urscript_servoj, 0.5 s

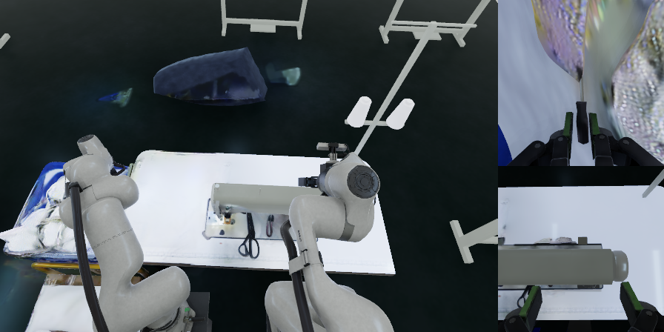R joints -3 -63 -7 -160 -2 127 -5, 353 -283 399, 49 1 -87, 0 -100 -1, 90. L joints 31 65 2 -69 -1 118 -126, 558 589 -89, -25 -13 -96, 30 93 -21, 23. Camera -98 -36 1197, 54 -2 -84, 0 -100 2
servoj([-0.0534, -1.0932, -0.1187, -2.8009, -0.0344, 2.2154, -0.0931]) # right
rq_move(1) # right
servoj([0.5437, 1.1373, 0.0337, -1.2070, -0.0094, 2.0571, -2.2050]) # left
rq_move(191) # left

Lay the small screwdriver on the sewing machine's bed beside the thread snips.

servoj([0.5306, 1.1534, 0.0445, -1.1944, -0.0016, 2.0799, -2.2397]) # left
rq_move(255) # left
